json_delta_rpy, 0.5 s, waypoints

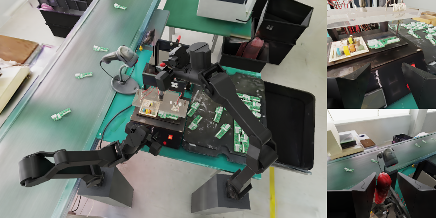R 355 46 394, 53 77 -36, 81 -58 -4, 34. L 216 74 107, 77 -52 -38, -56 -83 0, 51. Camera -142 12 942, 50 2 -87, 8 -100 2

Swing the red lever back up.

{"right": {"position": {"x": 28.8, "y": -5.9, "z": -9.3}, "rotation": {"roll": 6.5, "pitch": 11.1, "yaw": -5.1}, "grip": 0.38}, "left": {"position": {"x": -0.1, "y": -0.1, "z": -0.2}, "rotation": {"roll": 0.0, "pitch": 0.0, "yaw": -0.1}}}
